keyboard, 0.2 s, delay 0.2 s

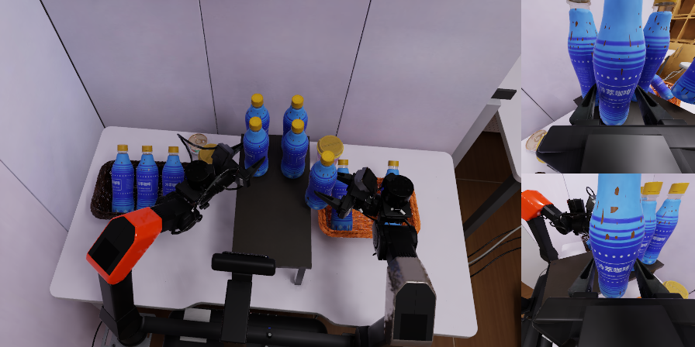R 153 946 528, -89 -1 45, 45 0 89, 60. L -16 975 638, 73 -2 68, 68 0 -73, 64. Camera 1262, 0 86 51, 100 0 0

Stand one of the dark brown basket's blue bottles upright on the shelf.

R> x15 L> r3 s1 z14
